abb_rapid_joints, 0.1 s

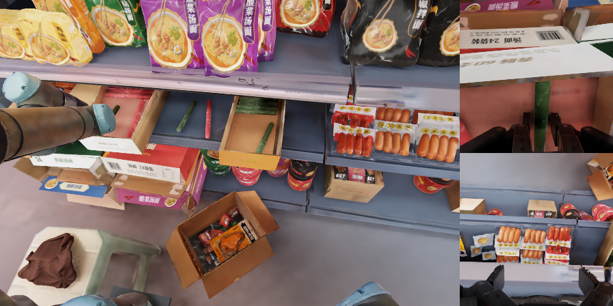R joints 45 -127 110 -95 -70 -41, 379 -360 426, 49 1 -87, -3 100 0, 88. L joints 110 -67 113 -157 -100 23, 556 603 70, 39 -3 -92, 7 100 0, 27. Camera 80 2 745, 51 17 -84, 18 -98 -9
T_ROB_R: MoveAbsJ [45.5,-126.9,110.1,-95.5,-69.6,-41.5], vmax, fine, tool0;
T_ROB_R: g_MoveTo 87.6;
T_ROB_L: MoveAbsJ [110.1,-67.3,113.1,-157.4,-99.8,23.1], vmax, fine, tool0;
T_ROB_L: g_MoveTo 26.6;

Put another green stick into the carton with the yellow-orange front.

T_ROB_L: MoveAbsJ [109.9,-66.8,112.6,-156.7,-99.3,23.0], vmax, fine, tool0;
T_ROB_L: g_MoveTo 24.9;
